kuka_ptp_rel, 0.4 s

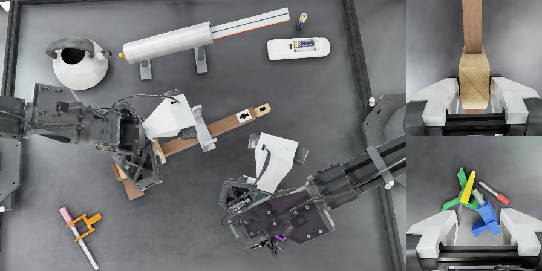R joints 20 23 3 -6 91 133, -103 -140 99, 26 -35 -90, -39 -89 24, 43. L joints -3 6 24 3 54 -24, -7 94 89, 4 -11 -99, -94 -34 0, 30. Camera -164 -5 782, 26 -2 -97, -7 -100 0

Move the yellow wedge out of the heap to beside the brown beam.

R: PTP_REL {A1 3.61, A2 14.87, A3 -16.05, A4 -3.43, A5 13.83, A6 24.15}
R: GRIP(44.4)
L: GRIP(19.7)
